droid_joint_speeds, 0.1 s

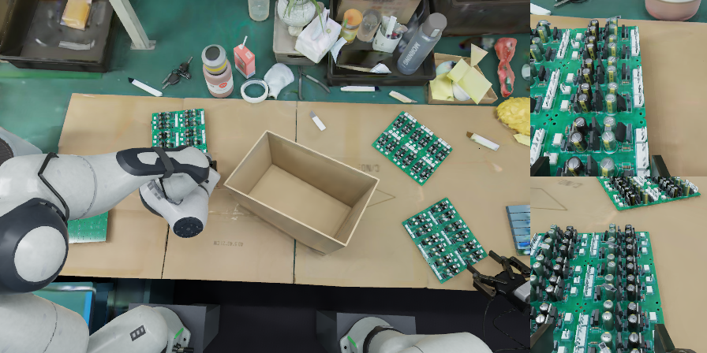R joints 20 -68 -115 -145 -27 140 -99, 242 -616 48, 70 41 -59, 51 -86 -1, 77. L joints 38 27 -45 -145 142 139 -143, 518 247 34, 71 15 -68, 17 -98 -3, 78. Camera 164 7 1073, 28 1 -96, 4 -100 0

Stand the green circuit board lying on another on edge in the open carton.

[0.00, 0.00, 0.00, 0.01, 0.00, -0.01, 0.00, 0.11, 0.00, 0.00, 0.00, 0.00, 0.01, 0.00, 0.01, 0.11]
